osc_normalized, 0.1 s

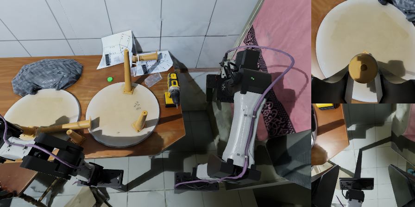R 275 -276 322, 50 1 -86, 0 -100 -1, 87. L 168 612 184, 70 57 -43, 69 -70 19, 32. Camera -96 -26 891, 51 1 -86, 4 -100 1

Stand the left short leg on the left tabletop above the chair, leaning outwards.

[0.000, 0.000, 0.000, 0.000, 0.000, 0.000, -1.00, -0.065, 0.035, -0.032, 0.006, 0.001, 0.032, 1.00]
